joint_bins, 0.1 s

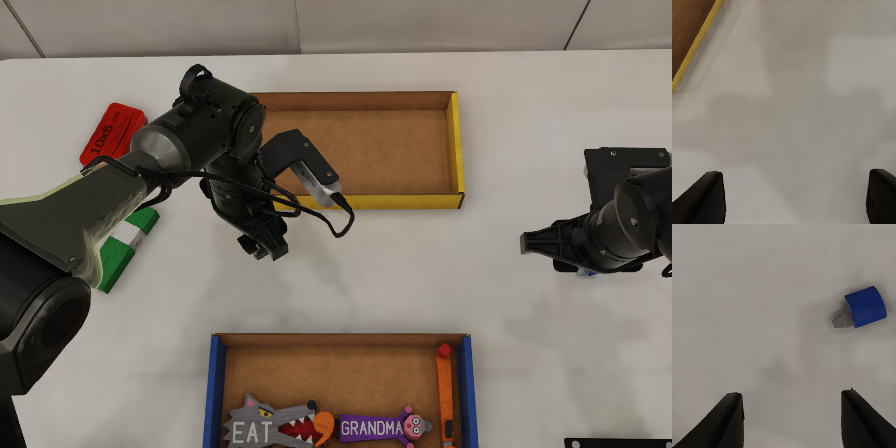R joints 11 82 -46 -7 47 16, 268 -271 128, 17 0 -99, -1 -100 0, 40. L joints -31 117 -84 -2 67 26, 315 112 96, -8 4 -100, -82 -58 5, 62. Camera -9 -11 857, 40 2 -92, 0 -100 -2

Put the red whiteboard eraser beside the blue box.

128 128 128 128 128 128 102 134 131 123 128 129 128 161
